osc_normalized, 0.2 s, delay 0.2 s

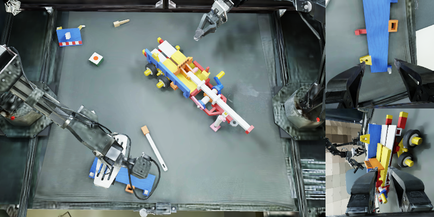R 222 -106 132, -58 73 -35, 34 -16 -92, 19. L -202 155 68, -8 2 -100, -96 28 9, 59. Camera -362 5 993, 35 0 -93, 1 -100 0

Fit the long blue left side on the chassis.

[0.000, 0.000, 0.000, 0.000, 0.000, 0.000, 0.37, 0.003, -0.001, 0.000, 0.000, 0.000, 0.000, -0.99]
